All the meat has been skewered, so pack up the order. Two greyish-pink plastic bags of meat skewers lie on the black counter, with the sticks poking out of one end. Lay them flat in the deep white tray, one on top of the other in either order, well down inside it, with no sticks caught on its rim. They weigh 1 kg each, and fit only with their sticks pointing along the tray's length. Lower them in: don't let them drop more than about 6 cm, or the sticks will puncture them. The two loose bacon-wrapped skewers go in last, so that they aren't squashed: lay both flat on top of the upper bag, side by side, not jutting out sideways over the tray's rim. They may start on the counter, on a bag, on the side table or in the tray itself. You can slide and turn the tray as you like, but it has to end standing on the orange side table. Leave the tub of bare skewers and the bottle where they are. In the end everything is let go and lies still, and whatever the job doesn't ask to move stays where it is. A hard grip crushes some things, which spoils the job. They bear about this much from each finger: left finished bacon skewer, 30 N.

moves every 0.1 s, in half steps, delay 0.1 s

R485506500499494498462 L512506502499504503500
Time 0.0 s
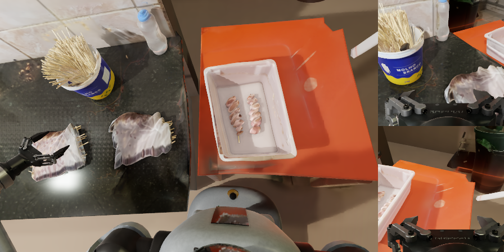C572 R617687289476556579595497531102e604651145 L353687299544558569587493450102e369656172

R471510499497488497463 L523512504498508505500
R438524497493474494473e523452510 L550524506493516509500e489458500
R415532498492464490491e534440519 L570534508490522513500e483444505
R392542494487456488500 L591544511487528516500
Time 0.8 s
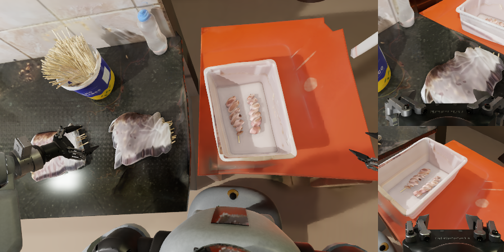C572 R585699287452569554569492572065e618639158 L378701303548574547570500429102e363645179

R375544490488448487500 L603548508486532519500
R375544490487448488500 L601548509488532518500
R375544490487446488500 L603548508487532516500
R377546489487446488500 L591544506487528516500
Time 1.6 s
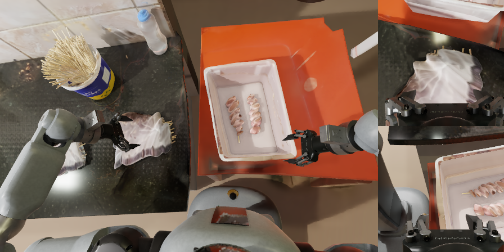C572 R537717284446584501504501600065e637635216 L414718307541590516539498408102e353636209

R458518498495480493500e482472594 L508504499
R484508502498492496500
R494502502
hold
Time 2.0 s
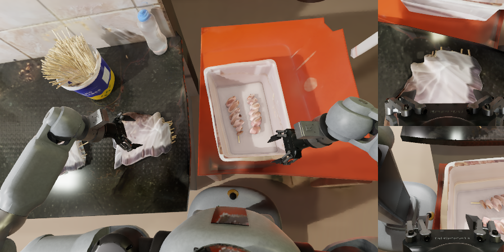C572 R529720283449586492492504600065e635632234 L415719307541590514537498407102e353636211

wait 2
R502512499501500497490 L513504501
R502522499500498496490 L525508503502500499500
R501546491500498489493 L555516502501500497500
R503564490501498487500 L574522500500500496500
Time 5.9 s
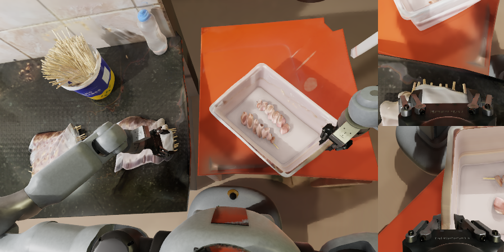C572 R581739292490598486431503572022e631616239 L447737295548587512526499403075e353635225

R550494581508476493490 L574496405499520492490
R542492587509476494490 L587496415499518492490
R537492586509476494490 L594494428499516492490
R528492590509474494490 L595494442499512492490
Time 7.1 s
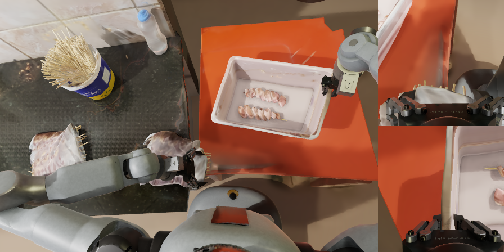C572 R586738339504600499405504530021e616615266 L477737273557582504510498401101e357633244

R479500534506492500490
R492498518
R497496510e491490506
R498496505e493490505
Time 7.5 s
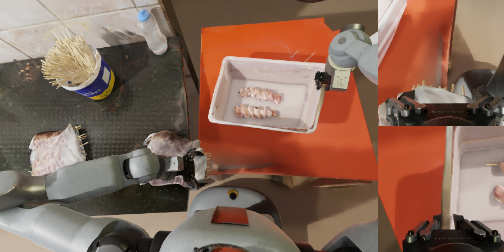C572 R583738344505600502403504526021e613616270 L477736272557582504511497401101e357633244

R500496504
R500496504
R500496504
R500496504
R499496503
hold
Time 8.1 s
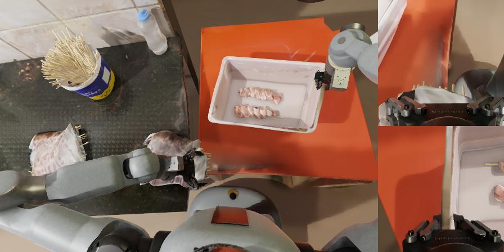C572 R583738344504600502403504526021e612615270 L477736272557582504511497401101e357633244

hold
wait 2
R500500500500500500540 L496484500
R500500500500500500540 L494468500
R500492500500500500540 L490442502
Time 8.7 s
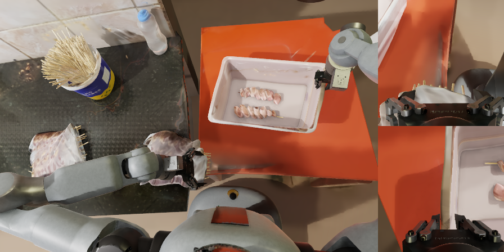C572 R583738345504600503403503526036e612615270 L477735272556583503511497401101e356633241

R501486497498500501524 L486424502
R499464498498498501511 L490434502
R497448499e495462489 L494452502
R484448502503484501500e495462489 L498476501
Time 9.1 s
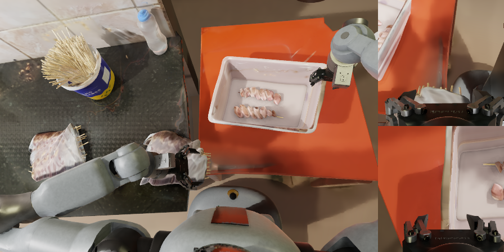C572 R583732345504600502403503525069e612612269 L474722273556583503511496401101e354634229

R471456503504470498500 L501492502
R451482502504456500500
R436498507505444502500
R439510499504440498500
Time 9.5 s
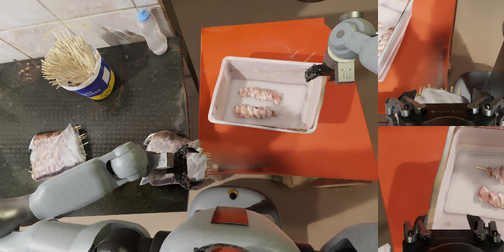C572 R574725347501600507400501500069e609604269 L474720273557582503511497401101e353635227

R448510499505440496500e459468517
R436518498504440500500e476490514
R433516499504438500500
R433516499503440503500
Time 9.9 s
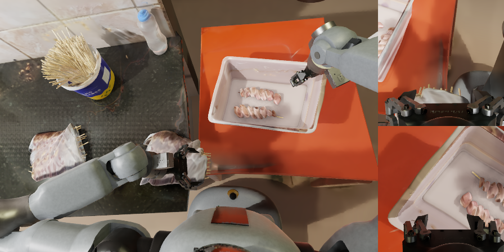C572 R560727348498599513413504450069e598595274 L474720273557582504511497401101e353635227

R429516501503440503500e460488523
R430516503505440502500e440474527
R436514502506438500500
R446514500504444498500
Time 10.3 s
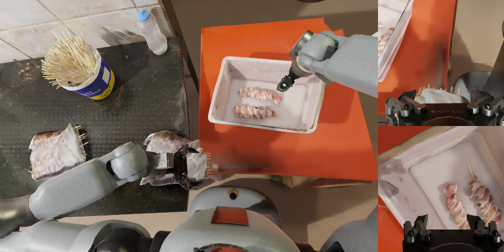C572 R546729349490598514440506420069e592594277 L474720273557582504511497401101e353635227

R449514501504450498500
R463512504504464500500e470500516
R477510501501478502500e480502510
R494506500499490498500
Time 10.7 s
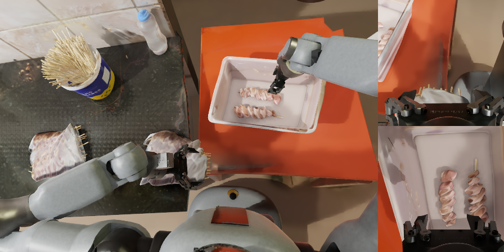C572 R536731349485598514468508405069e585593281 L474720273557582504511497401101e353635227

R501504502
R502504499
R504504498
R504504498
R504504498
hold
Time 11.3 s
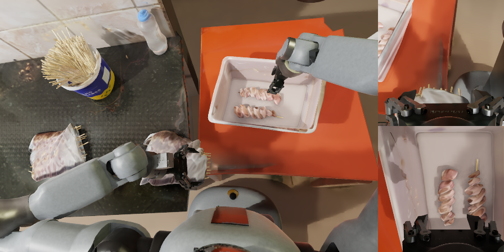C572 R536731349485598513471508405069e584594281 L474720273557582504511497401101e353635227

hold
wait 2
R501514502
R499528503
R498560505498502501500
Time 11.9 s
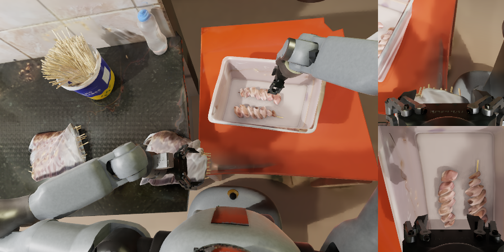C572 R536733349486598513471508405069e584596282 L474720273557582504511497401101e353635227

R497584508
R497600508496502502500
R497602508
R496590510e496580527
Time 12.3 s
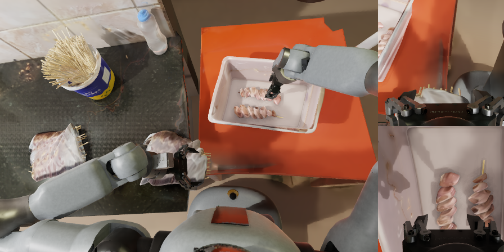C572 R535753351485598512470507405069e582608289 L474720273557582504511497401101e353635227

R495576509e497572520
R489554509
R490542508
R488526507
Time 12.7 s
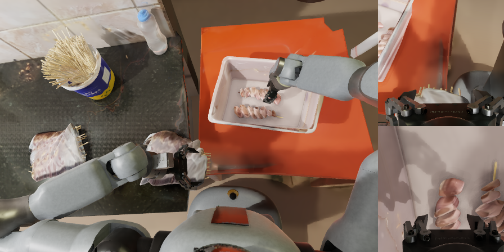C572 R535766352485598511469506405069e581620293 L474720273557582504511497401101e353635227

R491516506
R493506505500500500493e510520498
R495500504500500500493e516516496
R493498503499502503486
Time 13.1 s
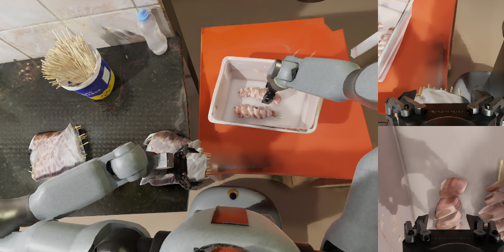C572 R534768353486598511470506405064e580623293 L474720273557582504511497401101e353635227

R496498502499500503486
R496500502501500502486
R498500501500500500486
R499500498500500500486
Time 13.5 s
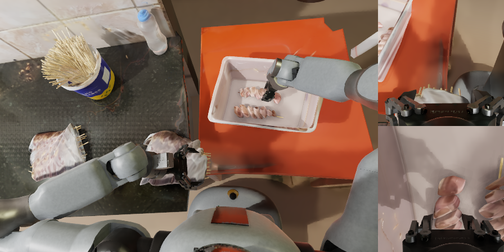C572 R534768353485598511470506405049e581624293 L474720273557582504511497401101e353635227

R499500498500500500486
R500500500500500500486
R500500500500500500486
R500500500500500500493
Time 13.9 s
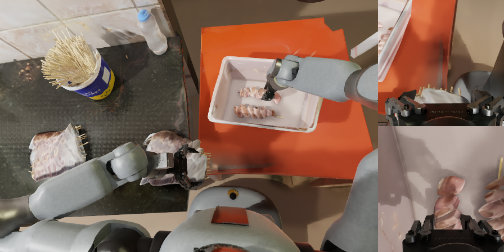C572 R534768353485598511470506405044e581624293 L474720273557582504511497401101e353635227

R500492500498500501493
R500484500496500500493
R502458499492504501490
R502434504490506502490
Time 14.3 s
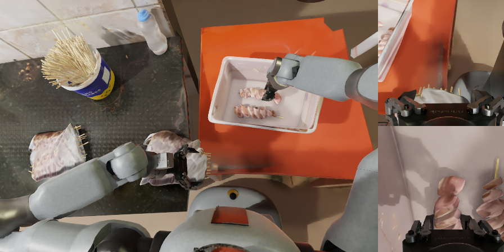C572 R534766352485599508469503405044e582622292 L474720273557582504511497401101e353635227

R502408506494512502490
R502392504498518501490
R502382499501522502490
R499378498503522501490
